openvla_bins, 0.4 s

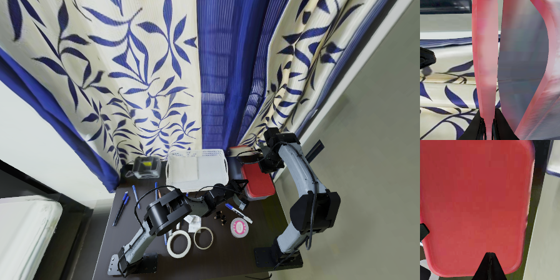R 267 149 795, -1 60 80, 99 -11 9, 0. L 180 214 837, 87 -35 36, -6 64 76, 9. Camera 901, 0 -63 -78

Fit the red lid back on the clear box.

128 128 128 128 128 128 0 128 128 128 128 128 128 0
